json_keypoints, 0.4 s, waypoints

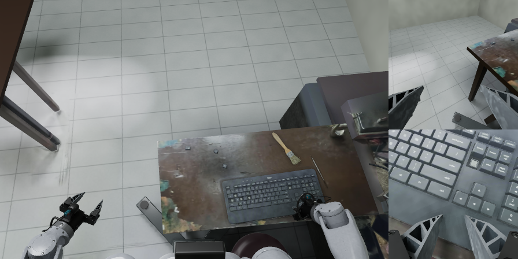R 232 -459 28, 31 16 -94, 46 -89 0, 29. L 255 402 189, 76 -30 -58, -38 -93 -1, 78. Camera 76 21 1251, 40 -2 -91, -2 -100 1
{"right": {"points": [195.0, -478.0, 140.1, 220.6, -437.0, 27.6, 243.0, -480.9, 27.5]}, "left": {"points": [164.0, 437.5, 258.9, 236.6, 356.1, 188.7, 273.5, 447.3, 190.2]}}

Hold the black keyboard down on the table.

{"right": {"points": [195.0, -477.3, 139.4, 220.4, -435.8, 26.9, 243.2, -480.6, 26.7]}, "left": {"points": [174.2, 438.1, 253.8, 245.7, 356.6, 182.7, 282.6, 447.8, 183.3]}}
